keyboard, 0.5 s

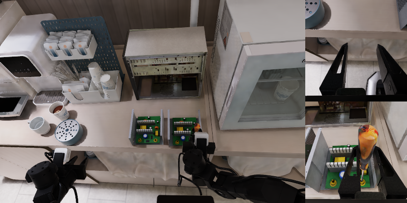R 88 695 331, 7 20 98, 100 4 -8, 20. L -343 677 237, 6 58 81, 100 0 -7, 38. Camera 845, -9 82 57, 99 12 0

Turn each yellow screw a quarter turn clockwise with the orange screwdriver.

R> r2 w2 e16 x20
